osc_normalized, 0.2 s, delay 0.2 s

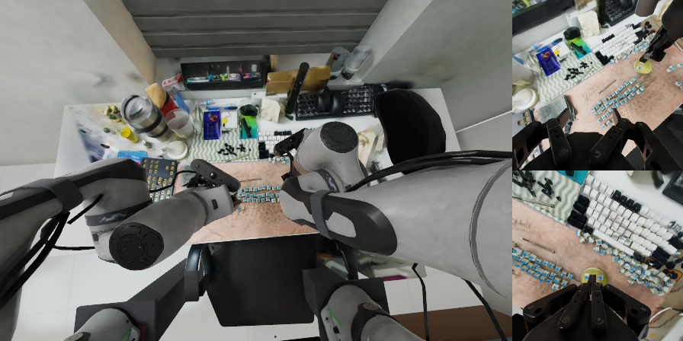R 438 -239 51, -1 0 -100, 46 -89 0, 3. L 398 9 121, 33 -24 -91, -58 -82 1, 88. Camera 320 -65 714, 21 -5 -98, -7 -100 4

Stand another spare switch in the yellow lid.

[0.001, 0.001, -0.034, 0.000, 0.000, 0.000, 0.99, 0.000, 0.000, 0.000, 0.000, 0.000, 0.000, -1.00]
